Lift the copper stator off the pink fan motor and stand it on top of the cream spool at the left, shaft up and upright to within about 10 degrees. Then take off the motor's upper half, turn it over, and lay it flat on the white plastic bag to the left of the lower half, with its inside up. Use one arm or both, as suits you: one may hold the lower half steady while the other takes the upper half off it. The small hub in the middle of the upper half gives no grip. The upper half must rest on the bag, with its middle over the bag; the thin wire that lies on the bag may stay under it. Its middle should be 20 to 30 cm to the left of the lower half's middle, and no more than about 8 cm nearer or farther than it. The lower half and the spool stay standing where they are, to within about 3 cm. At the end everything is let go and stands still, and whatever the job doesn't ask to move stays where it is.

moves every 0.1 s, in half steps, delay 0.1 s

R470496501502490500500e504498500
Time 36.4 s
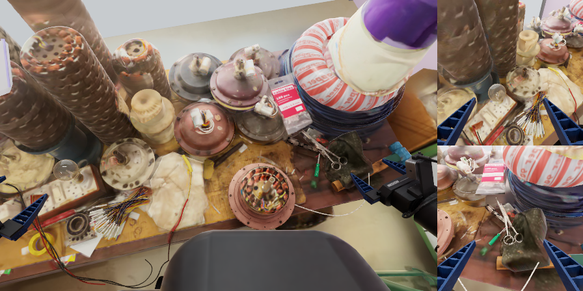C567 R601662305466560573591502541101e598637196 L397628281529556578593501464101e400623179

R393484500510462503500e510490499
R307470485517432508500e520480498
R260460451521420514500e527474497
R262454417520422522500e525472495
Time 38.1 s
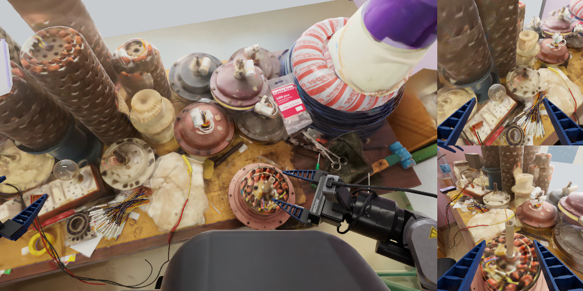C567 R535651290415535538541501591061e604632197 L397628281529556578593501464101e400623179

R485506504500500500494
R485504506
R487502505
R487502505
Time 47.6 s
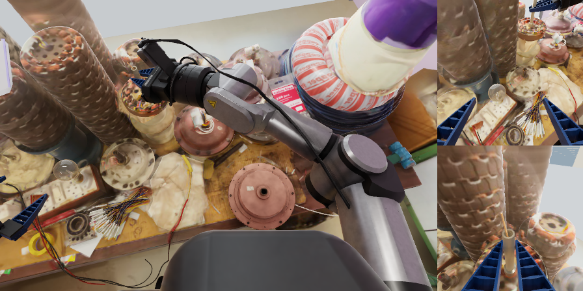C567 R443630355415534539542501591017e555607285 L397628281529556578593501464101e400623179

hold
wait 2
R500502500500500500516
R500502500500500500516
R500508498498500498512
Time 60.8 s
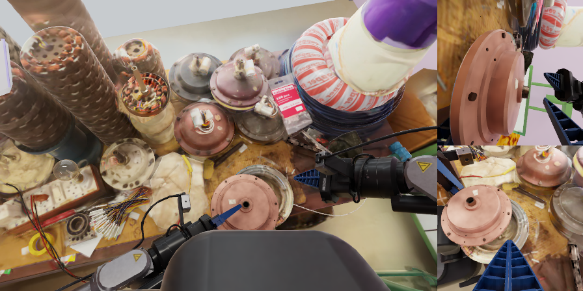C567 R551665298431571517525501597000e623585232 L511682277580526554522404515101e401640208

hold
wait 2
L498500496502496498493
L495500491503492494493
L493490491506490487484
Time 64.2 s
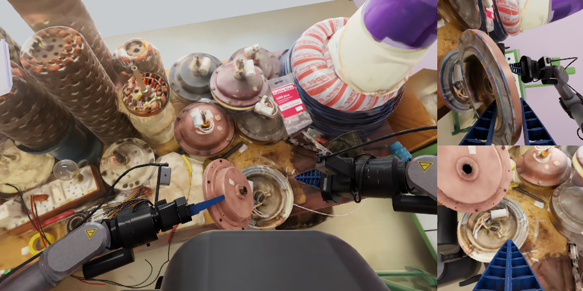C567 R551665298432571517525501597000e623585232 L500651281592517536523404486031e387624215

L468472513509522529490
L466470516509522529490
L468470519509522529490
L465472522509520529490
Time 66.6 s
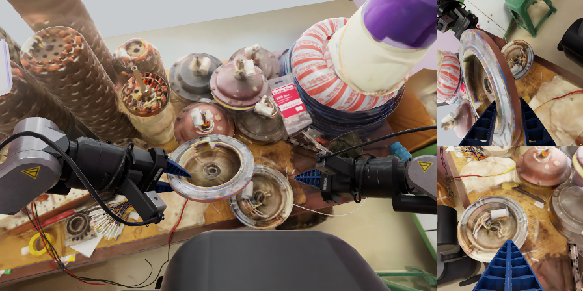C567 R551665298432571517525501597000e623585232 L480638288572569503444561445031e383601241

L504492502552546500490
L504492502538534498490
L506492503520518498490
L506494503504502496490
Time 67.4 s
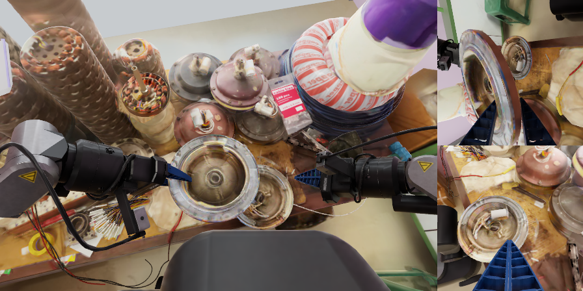C567 R551665298432571517525501597000e623585232 L480638288573569503432573488031e384606240

L504494500
L502496502
hold
hold
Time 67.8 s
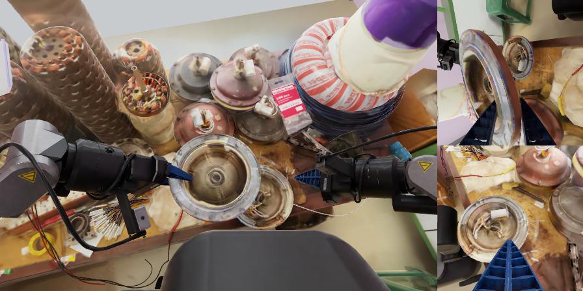C567 R551665298432571517525501597000e623585232 L481637288573568504433573489031e383606240

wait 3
L498506502e498500496
L493522505498496496490e496504483
L487550507497492492490e490510463
L475576507495486489490e488512448
L461598506493480489490e487510436
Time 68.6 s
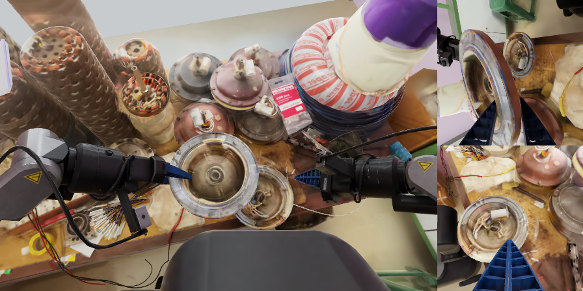C567 R551665298432571517525501597000e623585232 L480642290577564507437577487031e382607235

L446616498493478493490e488504430
L435628483494476499490e490498426
L427632470496474504490e492492427
L422626455495476510490e493488433
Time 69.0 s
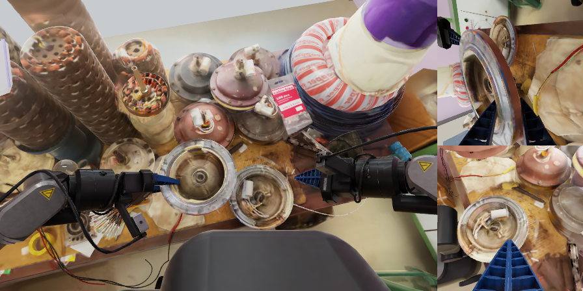C567 R551665298432571517525501597000e623585232 L470662292578560518443580479031e380607223

L427610448495480511490e496486443
L441584449495486511490e499486458
L464552462495492508490e499490476
L488522479e499496490
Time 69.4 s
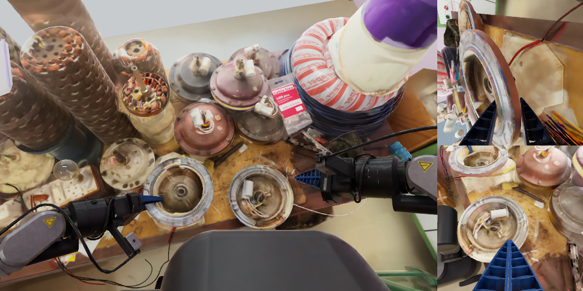C567 R551665298432571517525501597000e623585232 L455684284569566529441575470031e379605212

L499508490
L501504492
L503502492
L503502492
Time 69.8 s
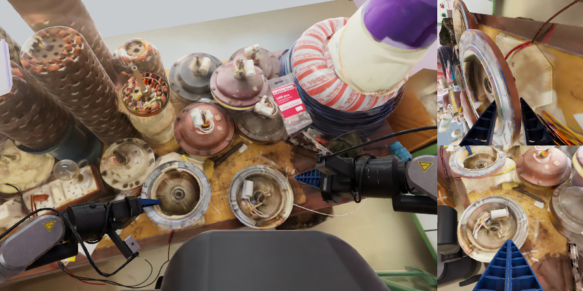C567 R551665298432571517525501597000e623585232 L454686282568567530441574469031e379604211

L505502492
L503502492
L502500496
hold
hold
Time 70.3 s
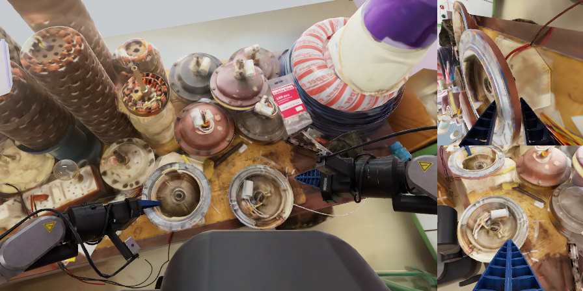C567 R551665298432571517525501597000e623585232 L454686282569567529441574469031e379604211

hold
L502502500
L500504500
L498508498
L496510500
L498508500
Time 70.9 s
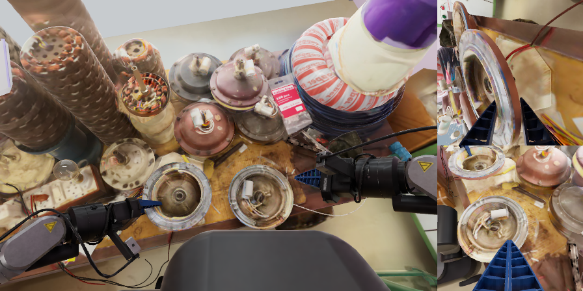C567 R551665298432571517525501597000e623585232 L454686282569567529441575469031e380605210

L498508500
L496510500
L496510500
L496510500498500500490
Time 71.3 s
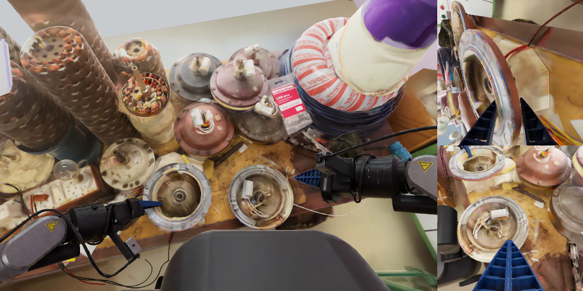C567 R551665298432571517525501597000e623585232 L454688281569567529441575469031e380606210

L496506498
L498506500
L498508500
L498508500
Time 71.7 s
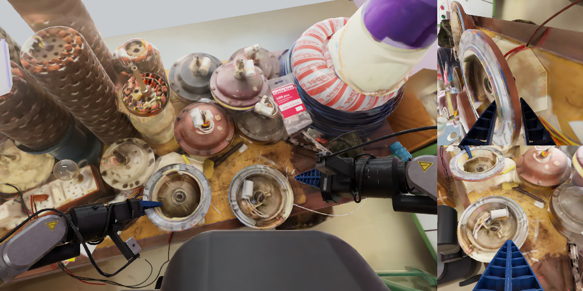C567 R551665298432571517525501597000e623585232 L454689281569567528441574468031e380607210

L498508500
L498510500
L498510500
L498508498
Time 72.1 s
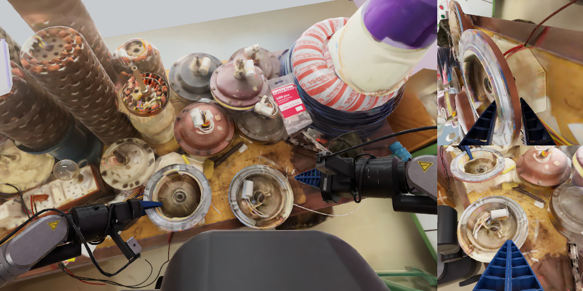C567 R551665298432571517525501597000e623585232 L454690282569566528441575468031e380608210

L496510498
L496510498
L496512498
L494512499
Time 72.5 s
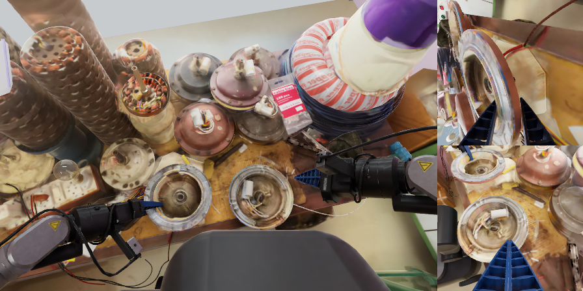C567 R551665298432571517525501597000e623585232 L454691282569566528441575469031e381609210

L494512497
L494512497
L494514497
L494512497
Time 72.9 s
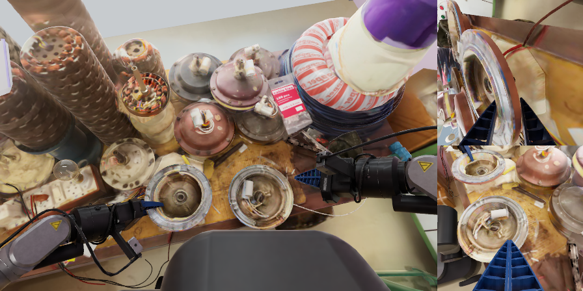C567 R551665298432571517525501597000e623585232 L454692282570566528442575469031e381610210

L500500500500500500490
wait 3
L500500500500500500514
L502498500500500500509
L494494499500500500510
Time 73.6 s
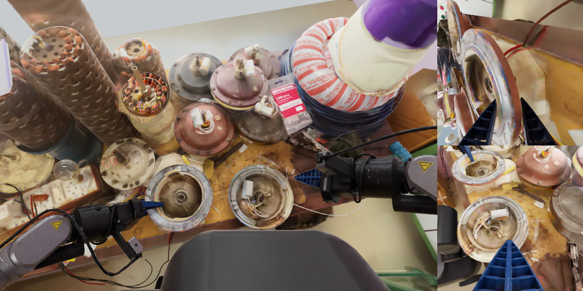C567 R551665298432571517525501597000e623585232 L455692282570566528442575469036e381610210

L487494494
L473484487498500502505
L464474482
L456468481500500502506
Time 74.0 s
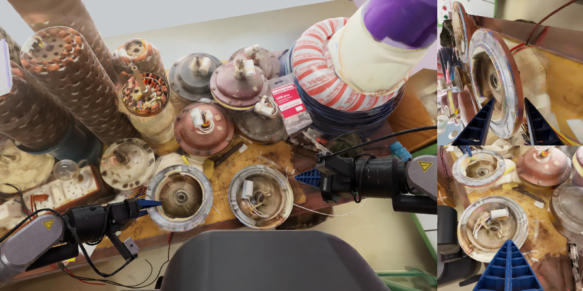C567 R551665298432571517525501597000e623585232 L452688281570565529442576469045e380607208

L454466479500500502504
L456468479498500502506
L458470481
L468480484
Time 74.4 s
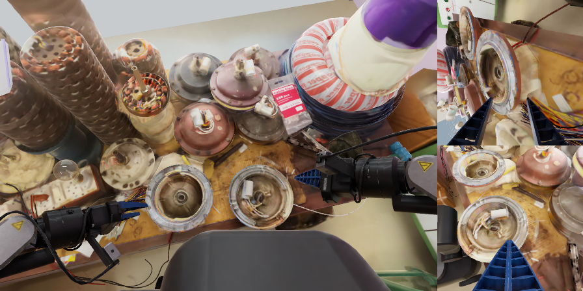C567 R551665298432571517525501597000e623585232 L444680278570565529442576469052e379599203

L477490487
L489498493
L494502495
L496504496
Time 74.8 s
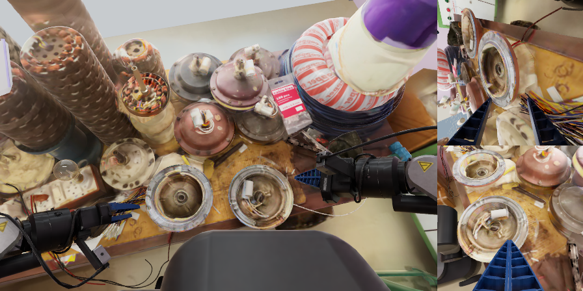C567 R551665298432571517525501597000e623585232 L440677277570565529442575469053e380596201

L498504496
L498504496
L498504496
L496504498
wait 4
R500500500500502500540
R500500500500502500540
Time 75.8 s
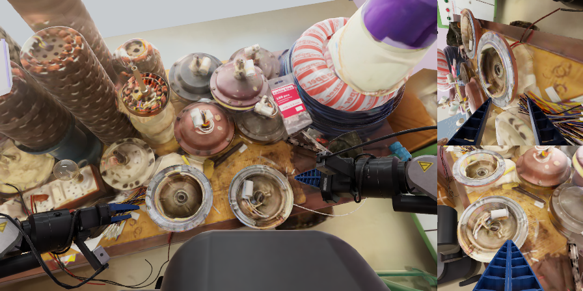C567 R551665298432571517525501597005e623585232 L440678276570566528442575469053e380596201

R498500500500500500540
R498500502500500500529
R500500500500500500516
R498502500500500500506
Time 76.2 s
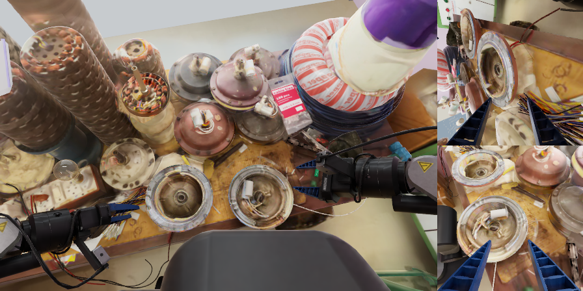C567 R552665298432571517525501597057e623585232 L440678276570566528442575469053e380596201

hold
hold
hold
hold
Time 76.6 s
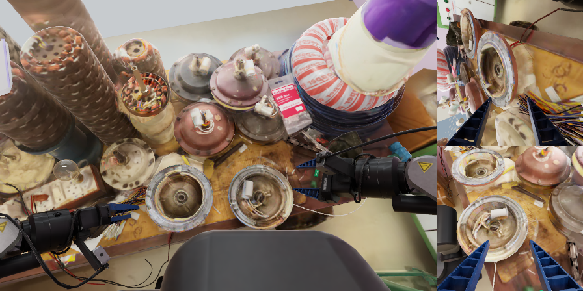C567 R552665298432571517525501597060e623585232 L440678276570566528442575469053e380596201

hold
hold
hold
hold
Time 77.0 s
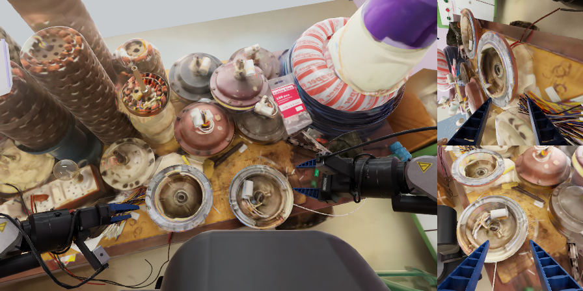C567 R551665298432571517525501597060e623585232 L440678276570566528442575469053e380596201

hold
hold
hold
hold
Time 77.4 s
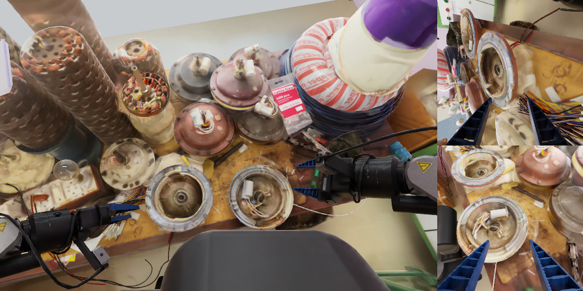C567 R551665298432571517525501597060e623585232 L440678276570566528442575469053e380596201

hold
hold
hold
hold
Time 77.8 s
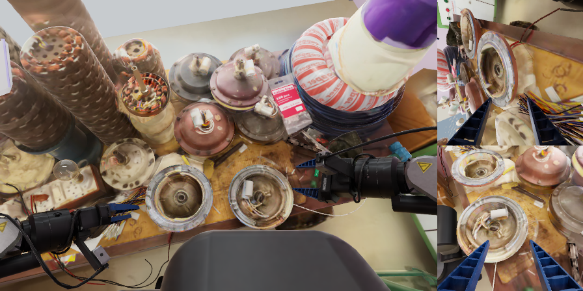C567 R551665298432571517525501597060e623585232 L440678276570566528442575469053e380596201

done
